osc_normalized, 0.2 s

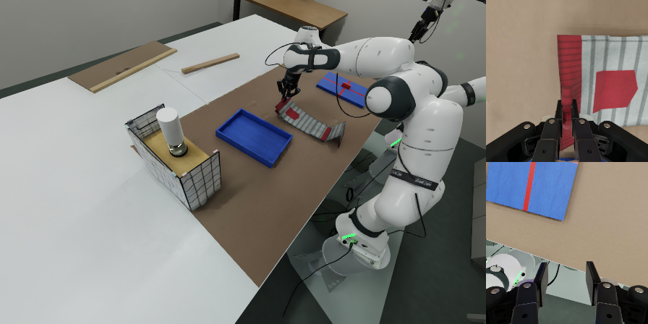R 311 -571 327, 0 0 -100, 34 -94 0, 40. L 642 106 83, 2 0 -100, -99 -12 -2, 12. Camera 264 981 717, 32 -49 -81, -74 -66 11

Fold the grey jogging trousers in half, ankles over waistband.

[0.000, 0.000, 0.000, 0.000, 0.000, 0.000, 0.08, -0.135, -0.005, 0.254, 0.003, -0.030, -0.014, 1.00]
